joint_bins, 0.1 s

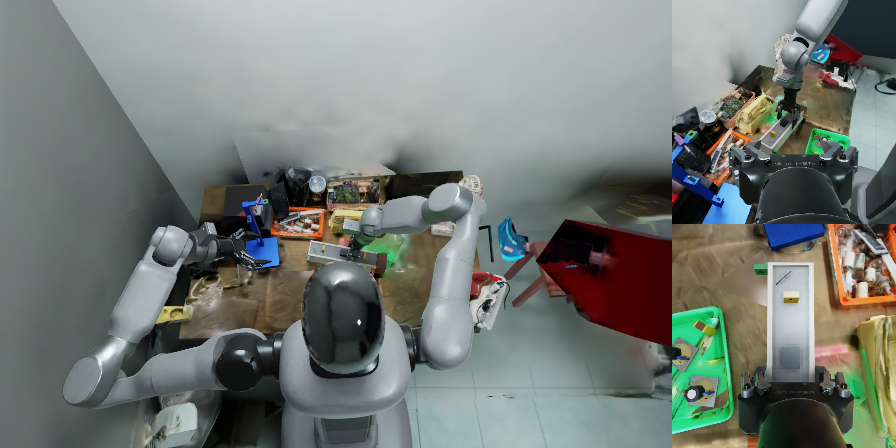R joints 29 74 -113 83 83 -20 -19, 466 -44 73, 2 31 -95, 98 -20 -5, 65. L joints 112 -12 -79 -119 -49 34 61, 367 214 389, 26 -71 -65, -94 -34 1, 92. Camera -193 9 1502, 49 -1 -87, -6 -100 -2

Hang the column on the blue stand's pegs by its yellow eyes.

126 121 133 129 122 139 120 60 128 128 128 128 128 128 128 231
